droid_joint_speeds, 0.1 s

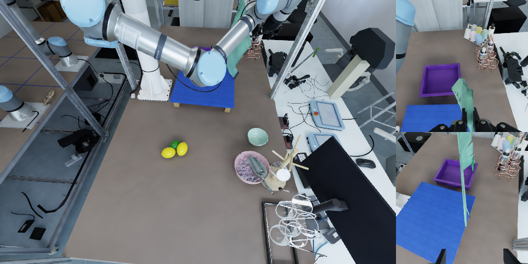R joints 73 -19 67 -118 159 -79, 714 -122 517, -17 44 -88, 96 28 -4, 88. L joints -65 -189 -67 -23 -104 -112, 613 134 671, 3 50 -87, 100 -7 0, 12. Camera 416 -1127 1000, -3 57 -82, 100 6 1

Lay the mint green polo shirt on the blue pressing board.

[0.00, 0.01, 0.00, 0.04, 0.01, 0.00, 0.00, 0.00, 0.00, 0.00, 0.00, 0.00, 0.00, 1.00]
